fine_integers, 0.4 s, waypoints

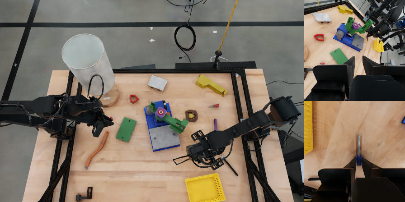R -88 -221 17, 0 -2 -100, 87 50 -1, 12. L -2 199 214, -1 -76 -65, -77 -41 49, 16. Camera -271 15 1049, 40 1 -92, 1 -100 -1
-8801,-22125,1658,15687,27127,-294,1166,-156,19905,21418,20961,-9943,4445,1601

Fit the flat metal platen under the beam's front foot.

-8742,-22156,1645,15707,27127,-329,6028,-185,19914,21395,20955,-9891,4505,1686
